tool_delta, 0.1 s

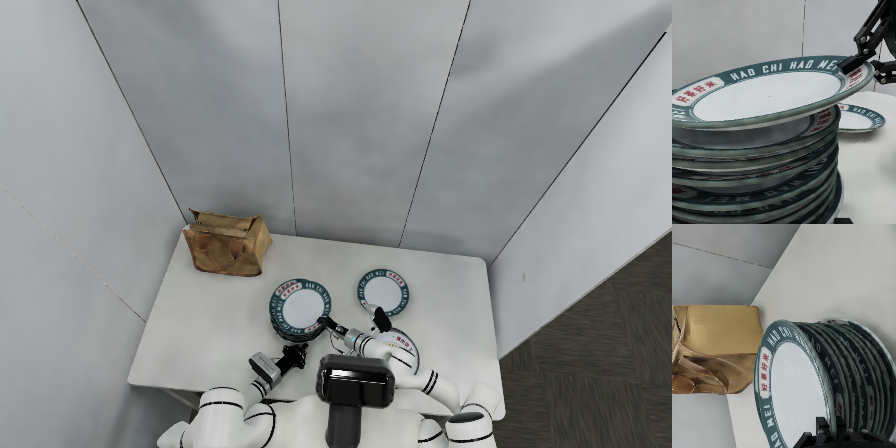R -25 1233 436, -62 57 54, 47 82 -32, 8. L -80 1352 394, 61 35 71, 76 0 -65, 0. Camera 1387, 1 84 54, 100 -2 0

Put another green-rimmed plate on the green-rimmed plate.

R505495493500500500492 L500500500500500500500
